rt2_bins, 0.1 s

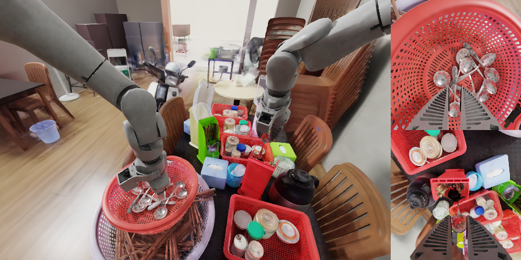R 564 -261 348, 29 -21 -93, 59 81 0, 34. L 388 162 202, 14 5 -99, 85 51 15, 26. Base. Camera 53 25 746, 81 1 -58, 1 -100 1

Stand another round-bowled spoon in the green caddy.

0 127 128 127 130 129 128 255 127 128 126 128 129 128 198 128 128 128
